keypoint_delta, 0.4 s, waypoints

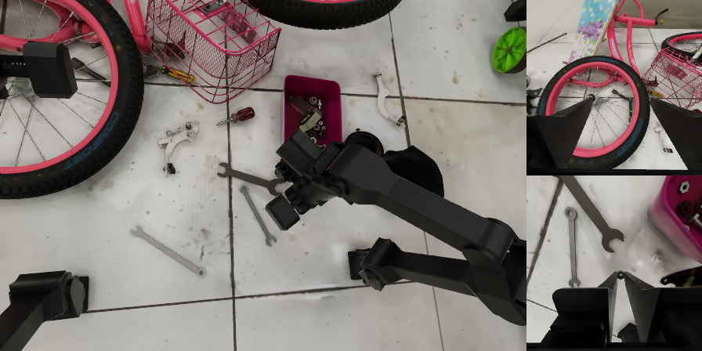R 220 647 105, 0 100 0, 79 0 61, 8. L -253 430 253, -5 67 74, 100 -1 7, 86. Camera 702, 21 95 22, 98 -21 0

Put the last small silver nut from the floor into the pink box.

R507446588508501506494501496 L500500500500500500500500500
